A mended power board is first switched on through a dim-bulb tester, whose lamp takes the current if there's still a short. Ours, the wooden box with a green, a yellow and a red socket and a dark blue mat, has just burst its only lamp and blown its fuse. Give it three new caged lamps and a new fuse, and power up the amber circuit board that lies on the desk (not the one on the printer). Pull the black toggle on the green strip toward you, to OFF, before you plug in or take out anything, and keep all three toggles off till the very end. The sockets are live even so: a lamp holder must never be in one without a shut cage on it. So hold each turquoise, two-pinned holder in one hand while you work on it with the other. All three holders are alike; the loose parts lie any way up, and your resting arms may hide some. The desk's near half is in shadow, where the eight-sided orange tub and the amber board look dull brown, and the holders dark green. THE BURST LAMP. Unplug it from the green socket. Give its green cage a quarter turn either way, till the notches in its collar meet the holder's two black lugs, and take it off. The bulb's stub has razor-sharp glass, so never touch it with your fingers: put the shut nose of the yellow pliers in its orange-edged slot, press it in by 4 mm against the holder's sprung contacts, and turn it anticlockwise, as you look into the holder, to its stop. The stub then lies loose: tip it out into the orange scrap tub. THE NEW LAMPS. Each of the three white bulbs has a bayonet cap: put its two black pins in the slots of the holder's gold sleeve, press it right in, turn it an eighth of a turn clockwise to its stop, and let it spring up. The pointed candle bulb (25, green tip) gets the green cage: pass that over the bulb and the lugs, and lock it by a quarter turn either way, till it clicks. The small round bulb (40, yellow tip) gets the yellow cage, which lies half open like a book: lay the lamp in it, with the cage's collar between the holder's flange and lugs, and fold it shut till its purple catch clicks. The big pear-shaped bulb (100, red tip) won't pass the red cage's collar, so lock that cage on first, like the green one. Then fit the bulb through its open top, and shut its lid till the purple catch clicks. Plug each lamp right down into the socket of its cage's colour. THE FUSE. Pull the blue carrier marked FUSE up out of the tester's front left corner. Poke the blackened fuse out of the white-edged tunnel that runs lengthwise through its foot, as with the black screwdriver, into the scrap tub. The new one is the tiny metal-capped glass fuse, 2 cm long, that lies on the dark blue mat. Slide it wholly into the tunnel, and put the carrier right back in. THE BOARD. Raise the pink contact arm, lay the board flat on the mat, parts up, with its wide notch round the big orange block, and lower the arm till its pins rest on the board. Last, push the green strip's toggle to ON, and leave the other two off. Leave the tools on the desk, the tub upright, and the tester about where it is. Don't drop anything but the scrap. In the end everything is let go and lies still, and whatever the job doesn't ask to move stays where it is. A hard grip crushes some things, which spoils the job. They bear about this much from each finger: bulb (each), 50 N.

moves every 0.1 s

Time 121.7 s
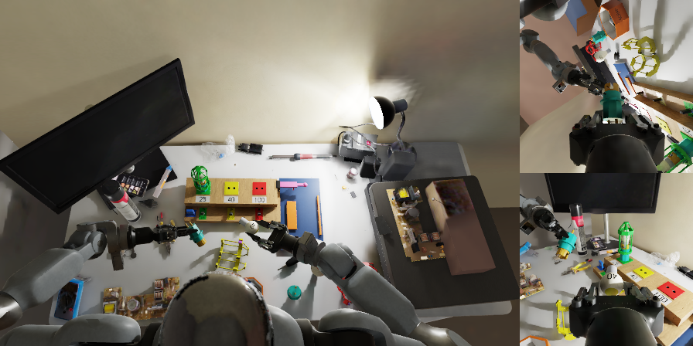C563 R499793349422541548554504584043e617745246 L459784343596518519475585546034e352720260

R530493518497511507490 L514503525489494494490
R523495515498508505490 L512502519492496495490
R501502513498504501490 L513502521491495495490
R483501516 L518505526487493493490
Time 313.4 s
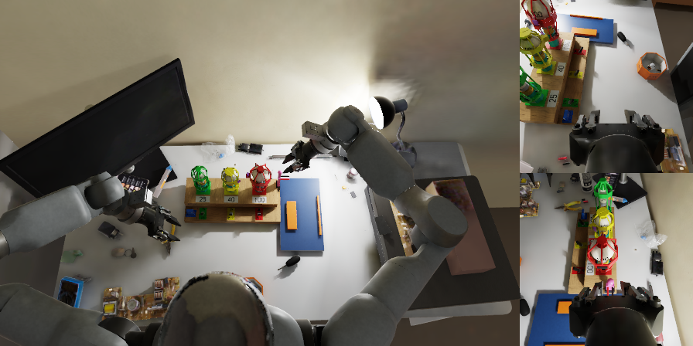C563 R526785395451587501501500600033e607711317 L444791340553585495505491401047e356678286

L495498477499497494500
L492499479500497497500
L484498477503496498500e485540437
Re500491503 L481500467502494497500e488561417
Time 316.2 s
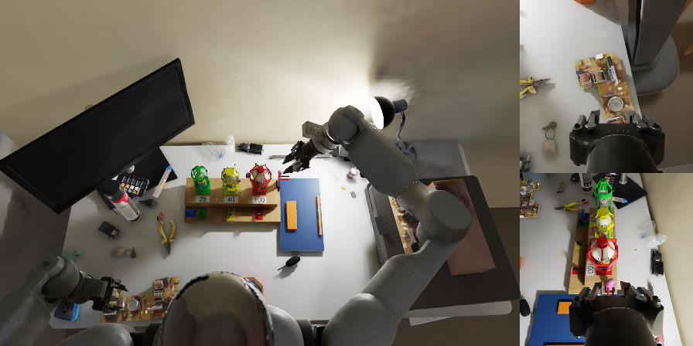C563 R526785395450587500501500600033e607705318 L404811295528596499486503401047e356700219

L497505495
L497505496500501501500
L496506495
L498504496
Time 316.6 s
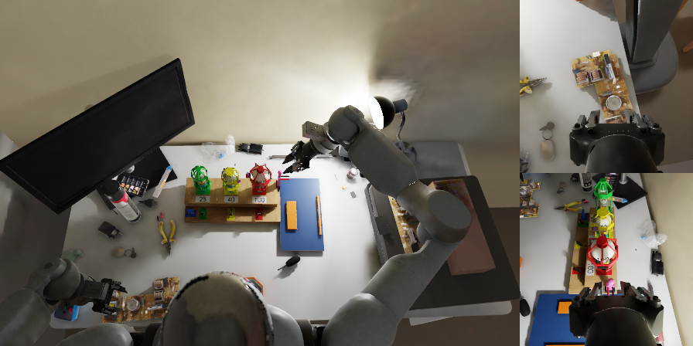C563 R526785395450587500501500600033e607705318 L403813294527596499484503401047e356699219

L498502497e499497502
L498501499
hold
hold
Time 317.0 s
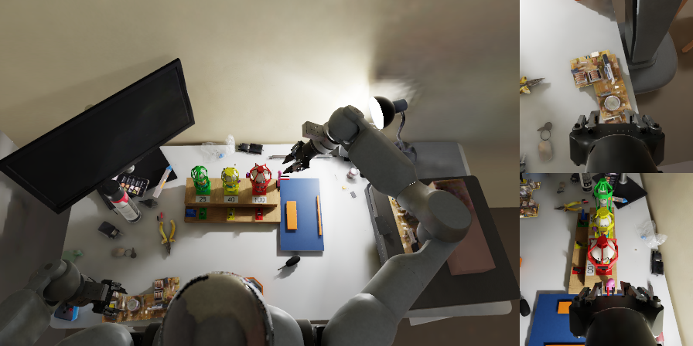C563 R526785395450587500501500600033e607705318 L403813293527596498484503401047e355698219

hold
hold
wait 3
L505509499500501501500
L510517498500501502500
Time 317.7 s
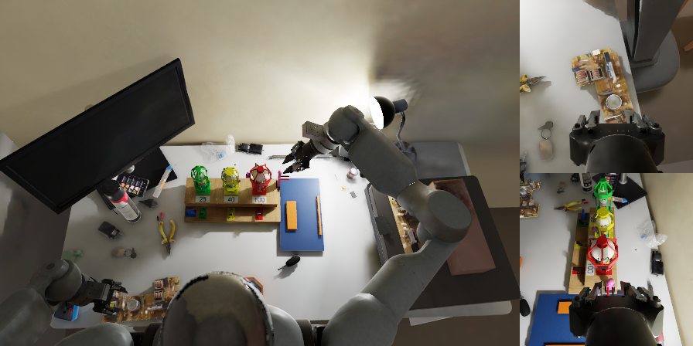C563 R526785395450587500501500600033e607705318 L403815294526597499484503401047e355698221

L510516495
L508513495
L506512497
L504512497500500501500
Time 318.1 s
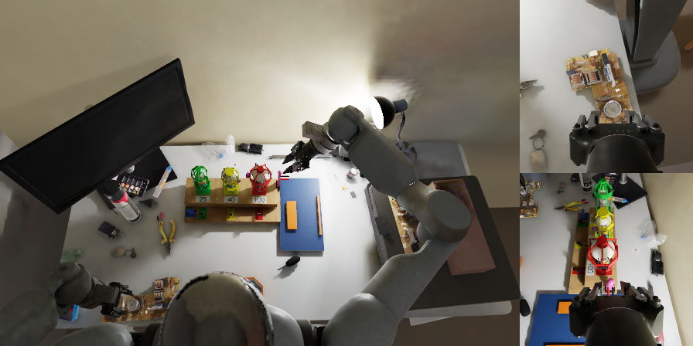C563 R526785395450587500501500600033e607705318 L406821293525597499484503401047e353698227

L502508499
L503506498e497496510
L502506499e497496510
L502507499
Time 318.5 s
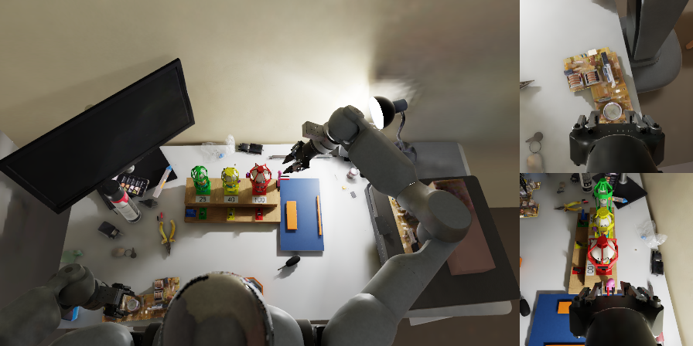C563 R526785395450587500501500600033e607705318 L407823293524597499484503401047e351697230

L501507499
L502507498
L501506499
L501503499500500500460
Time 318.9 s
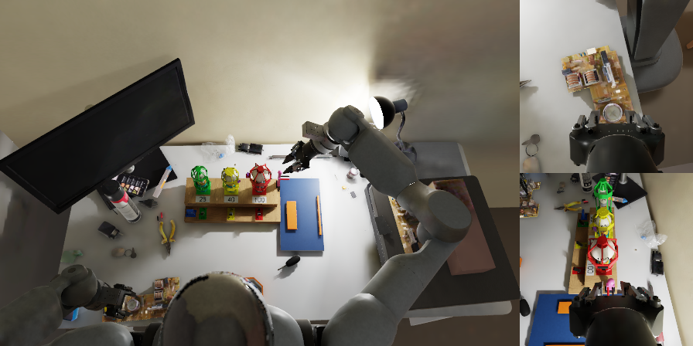C563 R526785395450587500501500600033e607705318 L407826292524597499484503401042e351697233

L501501499500500500460
L501500499500500500464
L501500499500500500467
L501500499500500500467
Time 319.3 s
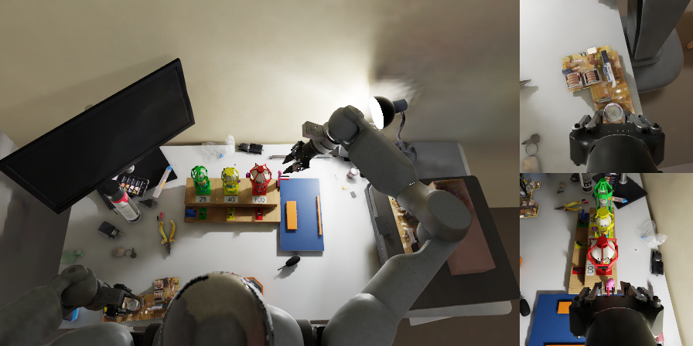C563 R526785395450587500501500600033e607705318 L407826292524597499484503401034e351697232

L501500499500500500467
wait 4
L500486499
L500472499
L509464509
L517463514e501497497
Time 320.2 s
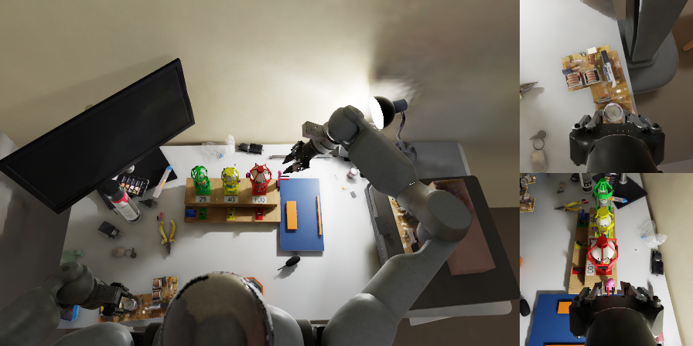C563 R526785395450587500501500600033e607705318 L409816292524597498485502401034e352697227

L526471518e494497517
L530480520
L531485519500502499490
L530485521
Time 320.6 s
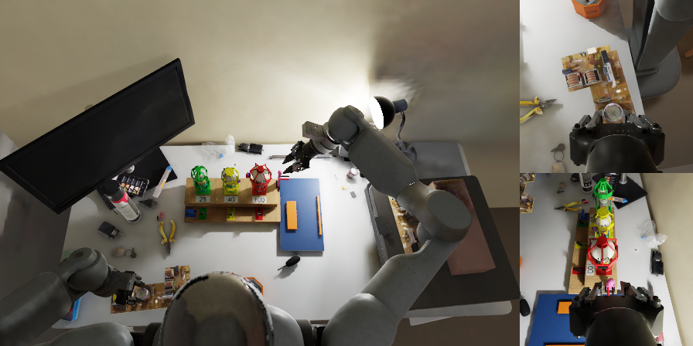C563 R526785395450587500501500600033e607705318 L418809298524597498485502401034e350697236

L530485520
L530484520
L530485521
L531487522
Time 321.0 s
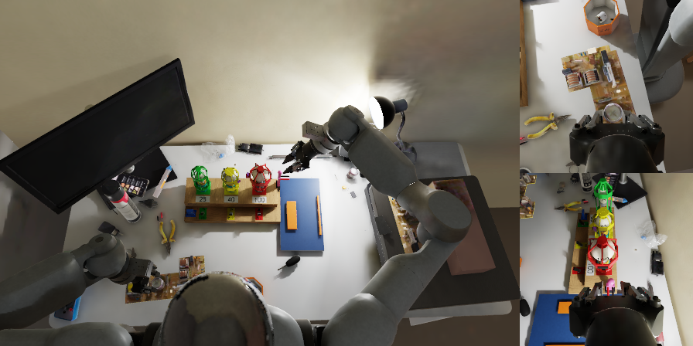C563 R526785395450587500501500600033e607705318 L432803306524597498485501401034e348696256

L531487521501501499490
L531490520
L531494522
L530496522
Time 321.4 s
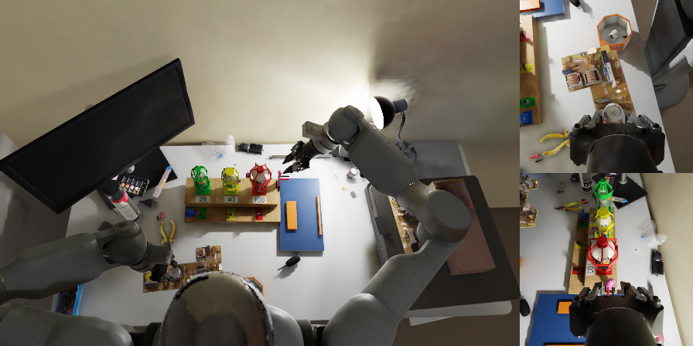C563 R526785395450587500501500600033e607705318 L445800313526597498484502401034e352693278

L530500520e521473562
L529503520e528470563
L527505520
L528508520500501500490
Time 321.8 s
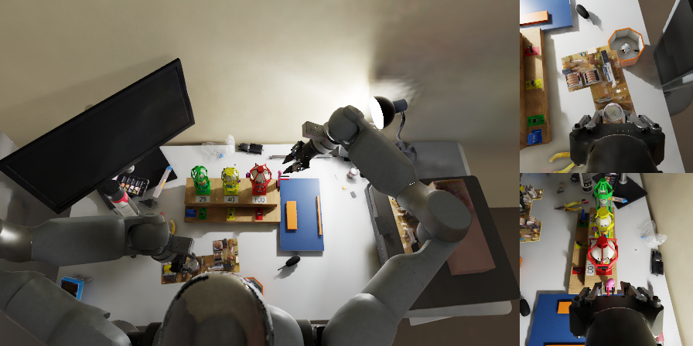C563 R526785395450587500501500600033e607705318 L457802319525597497484501401034e363684302

L530511519
L531512518
L531513518
L531514519
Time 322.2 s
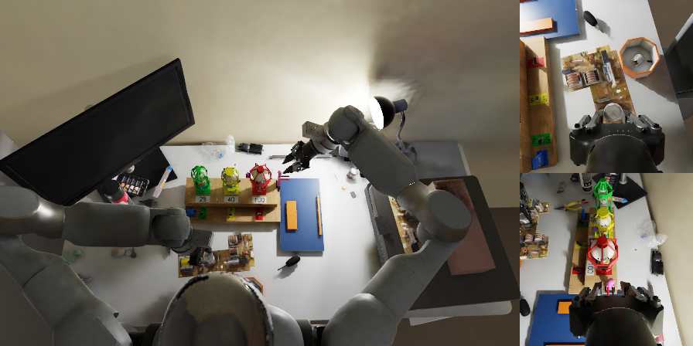C563 R526785395450587500501500600033e607705318 L469807325526597497483501401034e375685317

L531513518e535501532
L527516516e533500528
L519518513
L513518509
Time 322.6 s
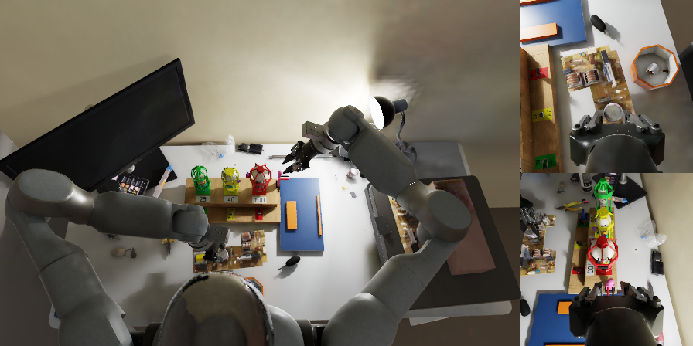C563 R526785395450587500501500600033e607705318 L478813330526597497483502401034e386687326

L510512506e520495512
L508509504e519489511
L503509505
L501509503
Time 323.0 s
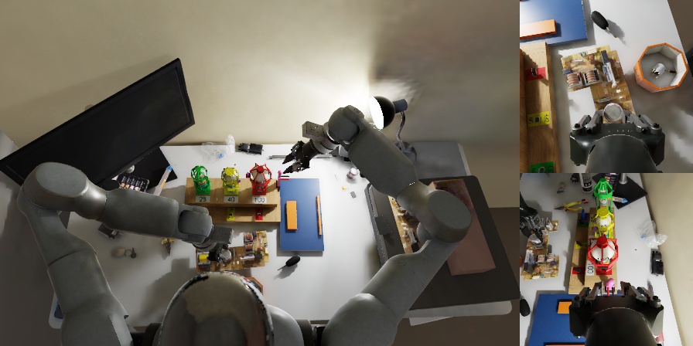C563 R526785395450587500501500600033e607705318 L480819331525597497484501401034e393686331

L502507501e514491507
L503506501e518485508
L501505503
L501505504
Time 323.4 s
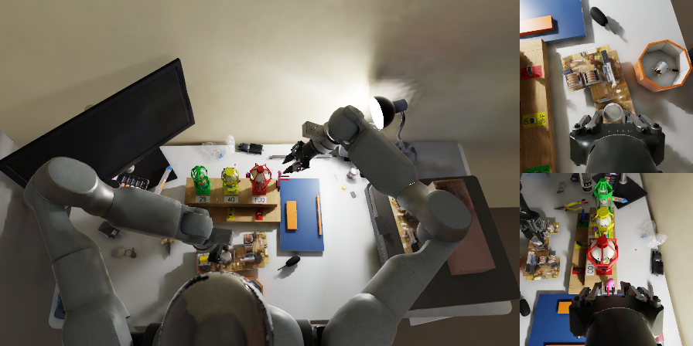C563 R526785395450587500501500600033e607705318 L480822330525597497484501401034e398683333

L502505502e514492505
L503504501e518488506
L501501503
L502499504
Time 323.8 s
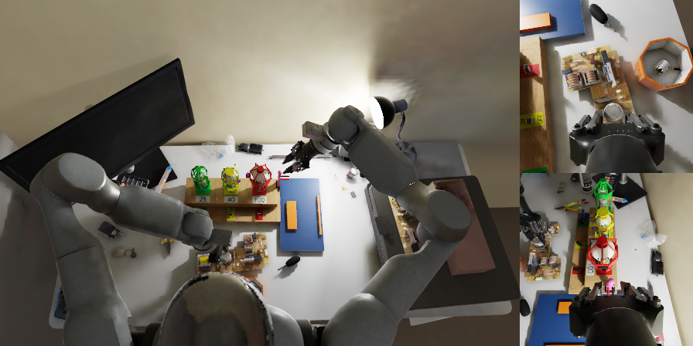C563 R526785395450587500501500600033e607705318 L480823330525597497484501401034e402681334

L503498503
L503498502
L503498502
L503499502
L503499501
L502499501
